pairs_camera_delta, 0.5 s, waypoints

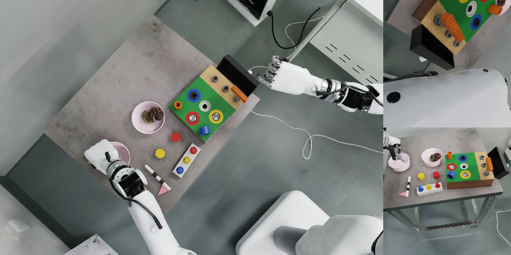R 214 -159 836, -57 -16 81, -82 2 -58, 28, tips -39 125 189, -45 172 208, -50 121 152, -70 125 143, -91 131 136. L -264 97 919, -1 16 99, -68 -73 11, 23, tips 22 99 201, 22 159 213, 33 118 159, 55 122 155, 77 127 151. Camera 1001, 0 -16 -99

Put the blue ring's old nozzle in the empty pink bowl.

R: position x=+0 y=+0 z=+0 grip=+4 index index_x=+0 index_y=+0 index_z=+0 | L: position x=+0 y=+7 z=+33 rotation rx=-0.2 ry=+0.2 rz=-0.1 grip=+17 index index_x=+0 index_y=-1 index_z=+0
